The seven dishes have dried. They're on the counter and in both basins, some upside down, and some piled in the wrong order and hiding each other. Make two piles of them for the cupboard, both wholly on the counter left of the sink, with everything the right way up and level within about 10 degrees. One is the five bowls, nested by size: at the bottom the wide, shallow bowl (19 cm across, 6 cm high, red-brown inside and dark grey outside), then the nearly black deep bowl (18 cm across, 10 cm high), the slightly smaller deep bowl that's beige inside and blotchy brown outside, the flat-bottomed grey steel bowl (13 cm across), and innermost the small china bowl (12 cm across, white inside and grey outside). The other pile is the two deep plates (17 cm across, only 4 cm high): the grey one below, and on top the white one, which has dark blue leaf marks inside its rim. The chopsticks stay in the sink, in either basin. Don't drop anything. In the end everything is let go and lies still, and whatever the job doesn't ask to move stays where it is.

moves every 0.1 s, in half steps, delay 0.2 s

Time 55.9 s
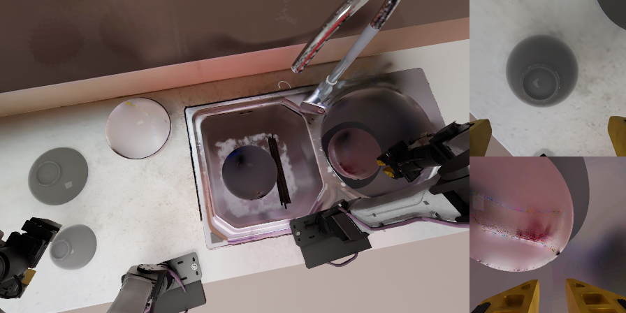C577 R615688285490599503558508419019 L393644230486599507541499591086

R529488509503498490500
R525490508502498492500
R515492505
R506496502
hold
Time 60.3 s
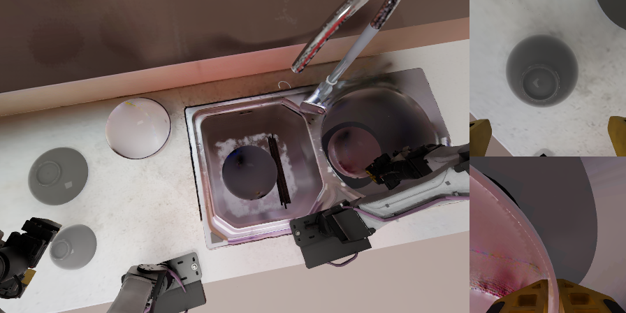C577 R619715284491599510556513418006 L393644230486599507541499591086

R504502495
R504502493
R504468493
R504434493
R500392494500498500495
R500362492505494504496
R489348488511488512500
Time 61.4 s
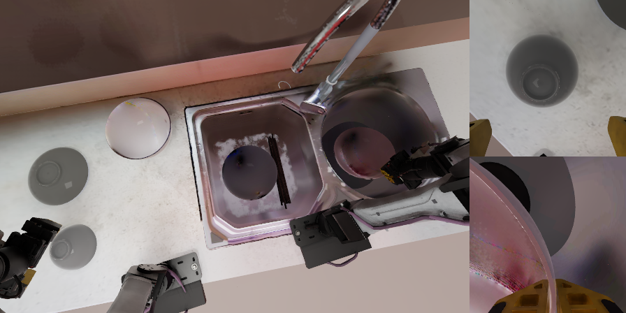C577 R620691280492599507560510421004 L393644230486599507541499591086

R423336493532474527497
R409340490532474527497
R423380499528480523497
R416380499529482522497
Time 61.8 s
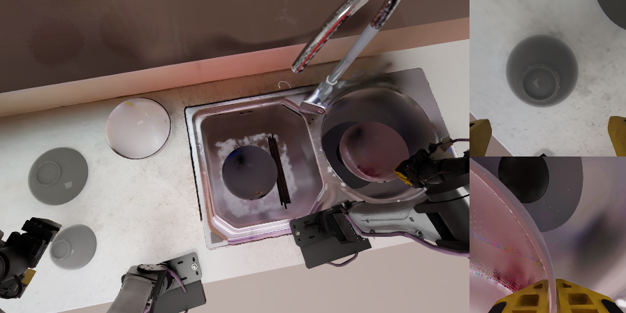C577 R615670276485598512567519428004 L393644230486599507541499591086

R403378501528480519497
R387362500530480518497
R407384509529484515497
R403406514526486517497
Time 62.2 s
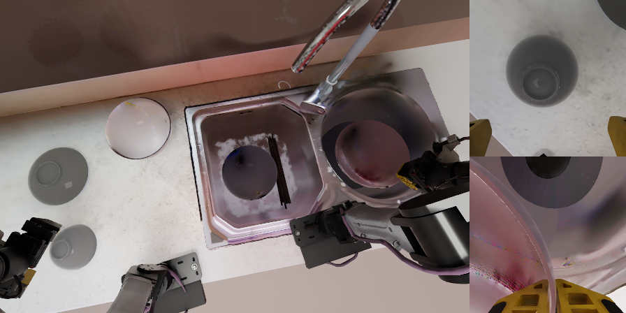C577 R606657272479597515572525436004 L393644230486599507541499591086

R400424519521486519497
R391424520522486517497
R408432520522492515497
R402440520520494517497
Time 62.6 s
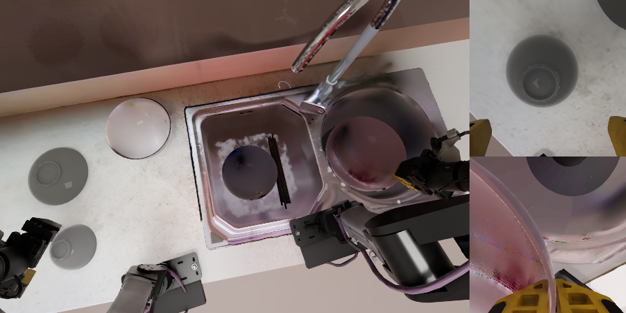C577 R596646272477596516578528443004 L393644230486599507541499591086

R396450524517496518497
R383450526517494518497
R400458519517500520497
R399464515514502521497
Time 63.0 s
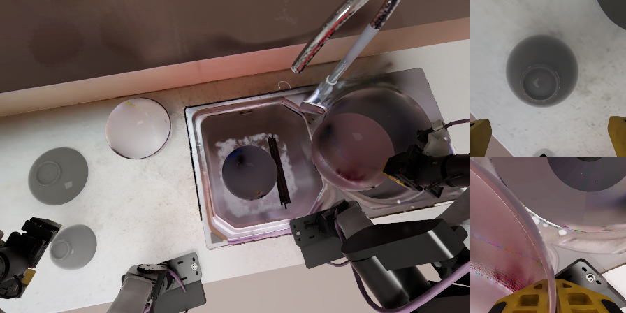C577 R586641274478596516583527451004 L393644230486599507541499591086

R395470515511502520497
R400472517511500518497
R396470512511502520497
R394472511508504521497
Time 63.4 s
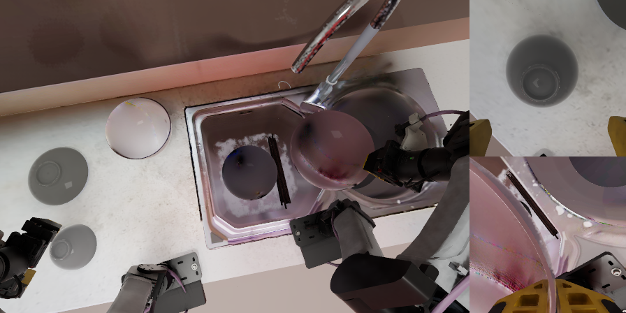C577 R576638275476596515585528456004 L393644230486599507541499591086

R388476509508502521497
R391476506508502521497
R400478506508508521497
R403476508509508519497
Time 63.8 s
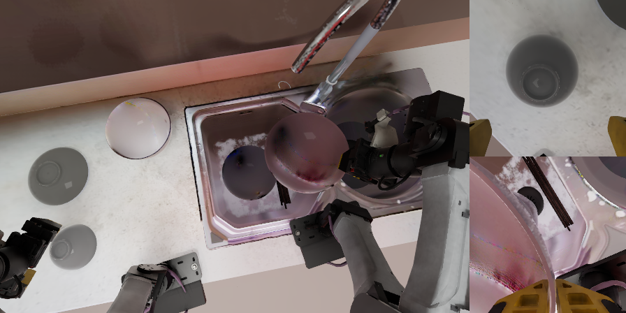C577 R560637275475596510589527464004 L393644230486599507541499591086

R405478510509508519497
R405478510509508518497
R401478507509510519497
R398478504509510519497
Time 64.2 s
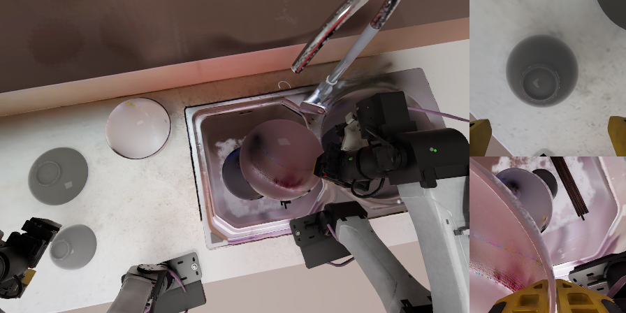C577 R546637272473596506591527469004 L393644230486599507541499591086

R423476512508514521497
R421476513510514522497
R412476512510512522497
R409474509512504523497
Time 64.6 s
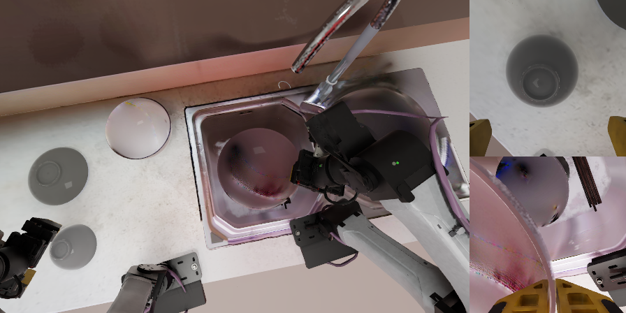C577 R535638269474597503593525473004 L393644230486599507541499591086

R403474503511504526497
R398470504513508527497
R389468501513506527497
R382470497510504528497
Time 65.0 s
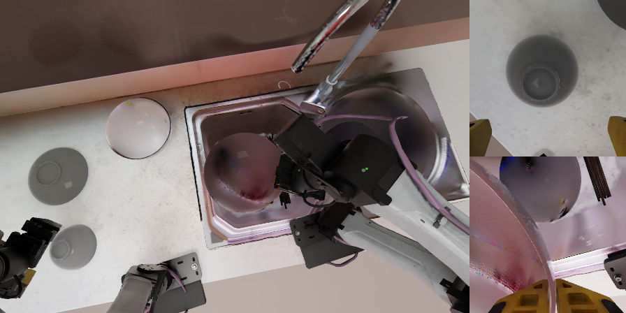C577 R527640267477597501593523472004 L393644230486599507541499591086

R377466499511506531497
R370458499513506533497
R389448507513508538497
R385446506513508538497
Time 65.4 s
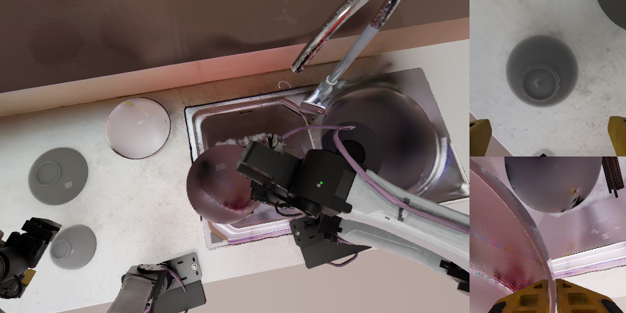C577 R515644261481598500595519476004 L393644230486599507541499591086

R383448499511508537497
R371452489510504535497
R389450495508504536497
R388450497508506536497
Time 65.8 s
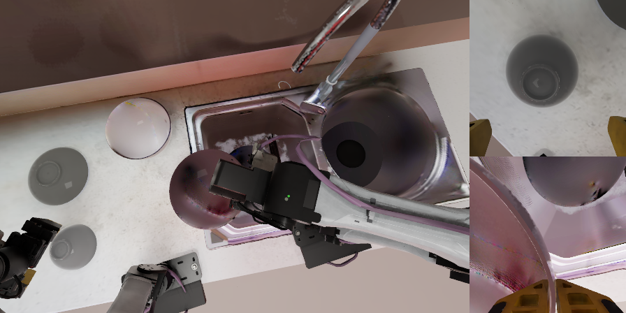C577 R504646258480598503595520476004 L393644230486599507541499591086

R382450495510506537497
R368456486510502537497
R386452490507502538497
R385454491505504537497
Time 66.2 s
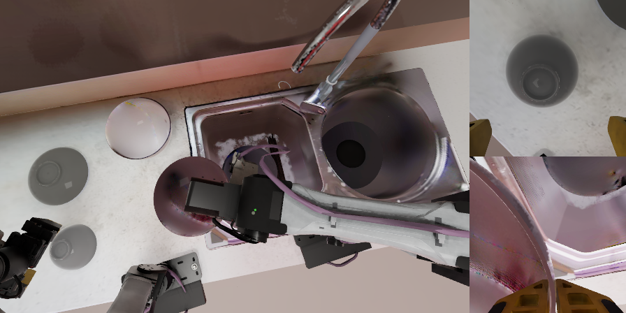C577 R494648254480598504595520477004 L393644230486599507541499591086

R382456490506506535497
R369464484506504533497
R384460489506502535497
R393472494504504535497
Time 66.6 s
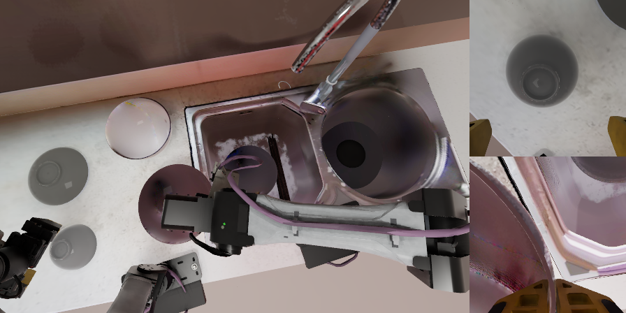C577 R486651251480598505595521478004 L393644230486599507541499591086

R399482500504504533497
R398492499505504531497
R408480501505504531497
R421472505504504533497
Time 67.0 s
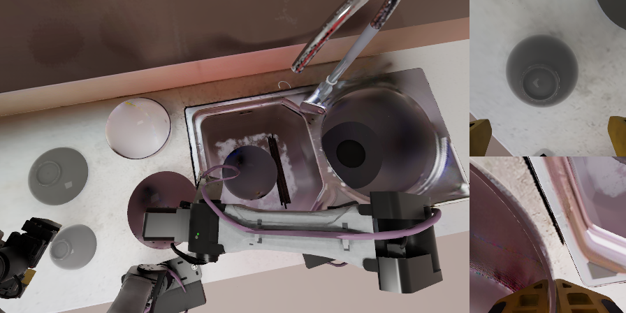C577 R477656247480598505595521478004 L393644230486599507541499591086

R434474509503502532497
R445482510503502530497
R453488510504502526497
R459486510503502524497
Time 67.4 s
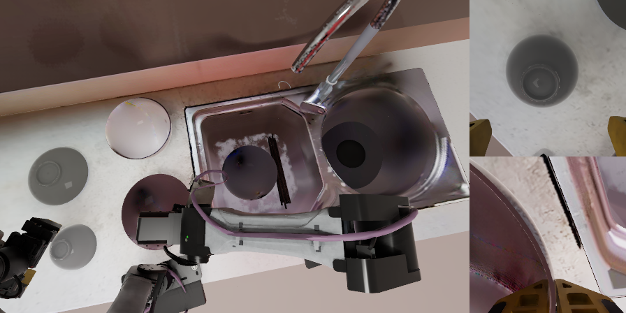C577 R472662246477597506595524478004 L393644230486599507541499591086

R463488510502502520497
R468492509503502518497
R472496508503502516497
R477500507502502513497
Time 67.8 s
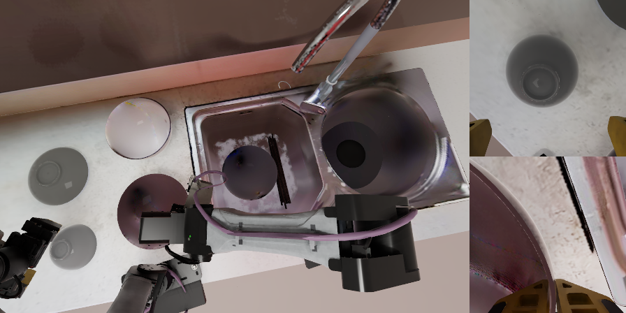C577 R469663246473596507593528478004 L393644230486599507541499591086

R479502508503502511497
R483500507501500509497
R485500508502500507497
R487498507502500507497
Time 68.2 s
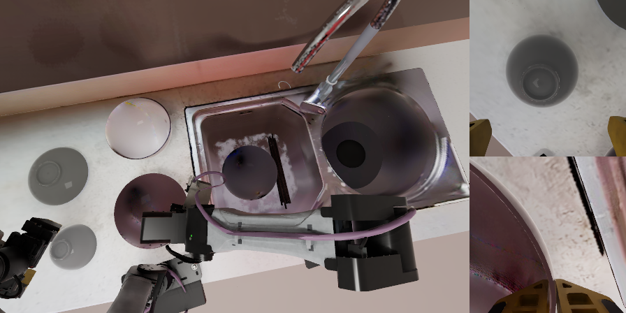C577 R467664247469595507592532477004 L393644230486599507541499591086

R489498507503500505497
R489498507
R491498508
R492498506
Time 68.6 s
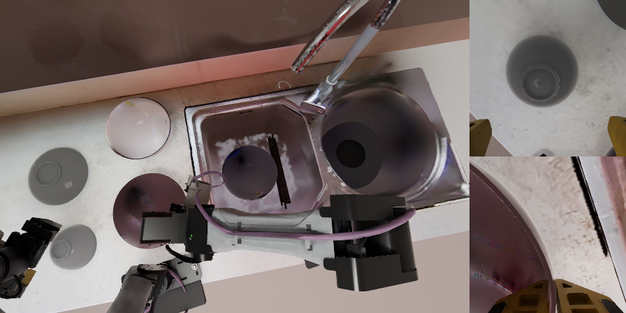C577 R467665247468595507592532477004 L393644230486599507541499591086

R492498506
R494498506
R494498506
R494498505
R496498505501500503527
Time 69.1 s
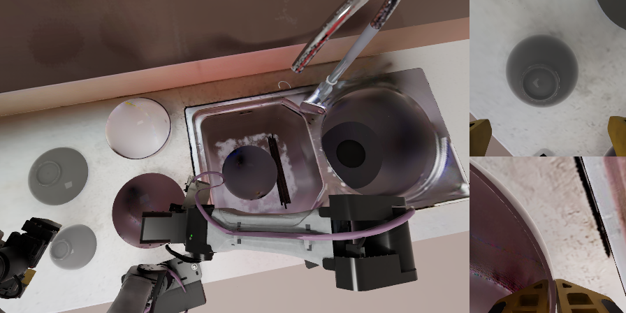C577 R466665247468594507592533477004 L393644230486599507541500591086

R497498503501500503527
R499498502500500500519
hold
R504498499
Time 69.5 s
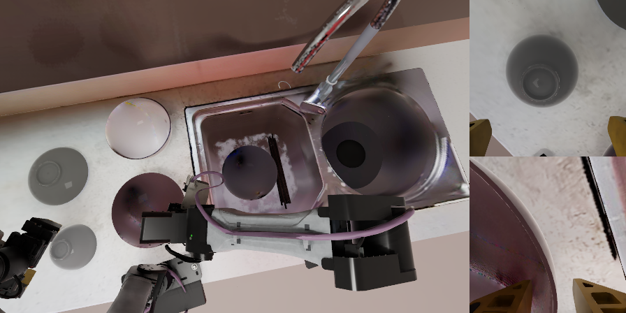C577 R465665247466594509591535478029 L393644230486599507541500591086

R503498497
R514470494
R525442493
R549422505496498499500
R562404515496498501500
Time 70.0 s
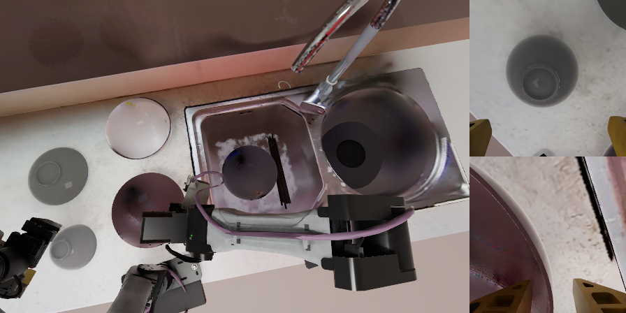C577 R467665247468594509592533478030 L393644230486599507541499591086

R575430528494498500500
R585472535494498492500
R592508533493496487500
R592524529492494485500
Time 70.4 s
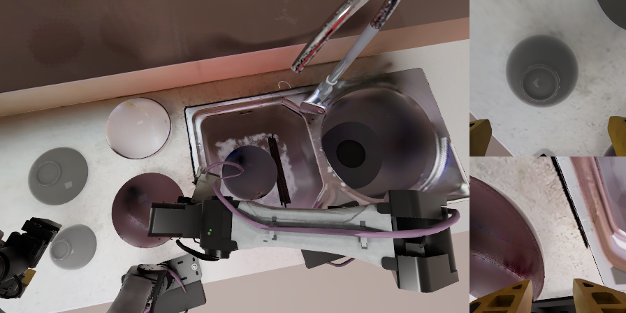C577 R475653251467594509591535477030 L393644230486599507541499591086

R583518528493492489500
R575512528494492494500
R573512527493492496500
R576516526494492494500
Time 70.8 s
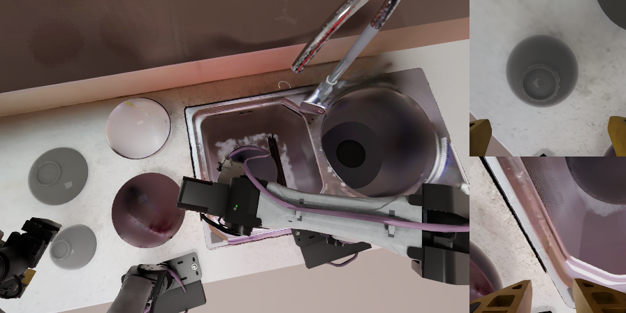C577 R489657259475597507593526475030 L393644230486599507541499591086

R574518525494492494500
R574520525494492494500
R574520525495492496500
R572520525495492496500
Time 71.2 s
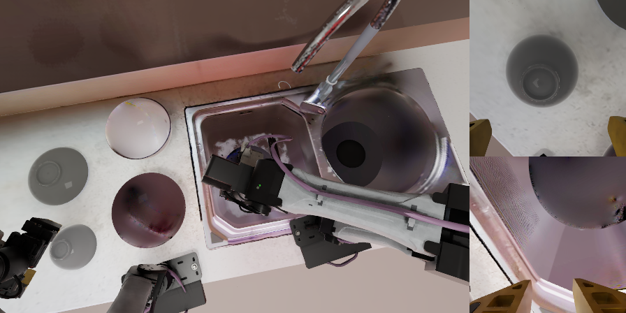C577 R501661265479598506594521475030 L393644230486599507541499591086

R571520522495492496500
R569520521495490496500
R566518518497490497500
R545512510496490499500
